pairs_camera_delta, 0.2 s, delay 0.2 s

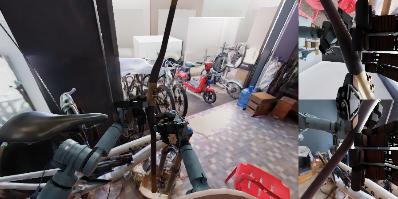R 20 104 533, -100 9 5, -3 17 -98, 7, tips -69 -76 105, -75 -113 112, -39 -84 76, -14 -81 61, 5 -92 53. L -2 18 523, 95 -7 -30, 28 -18 94, 29, tips -73 77 106, -74 120 110, -46 117 104, -12 82 60, 8 92 52. Base. Head -15 31. Camera 1692, 0 -85 -53

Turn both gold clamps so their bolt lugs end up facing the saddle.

R: position x=+2 y=-2 z=+0 rotation rx=+0.1 ry=+0.0 rz=+0.3 grip=-7 thumb thumb_x=+1 thumb_y=-13 thumb_z=-18 index index_x=+8 index_y=+18 index_z=-11 middle middle_x=-2 middle_y=-8 middle_z=+12 ring ring_x=+0 ring_y=+0 ring_z=+0 little little_x=+0 little_y=+0 little_z=+0 | L: position x=+3 y=+0 z=-3 rotation rx=+0.3 ry=-0.1 rz=+0.1 grip=-29 thumb thumb_x=+2 thumb_y=+9 thumb_z=-9 index index_x=+9 index_y=-23 index_z=-14 middle middle_x=+9 middle_y=-30 middle_z=-28 ring ring_x=+0 ring_y=+0 ring_z=+1 little little_x=+0 little_y=+0 little_z=+0 | base forward=+0 left=+0 turn_left=+0.0 | head pan=+0.1 tilt=-0.1
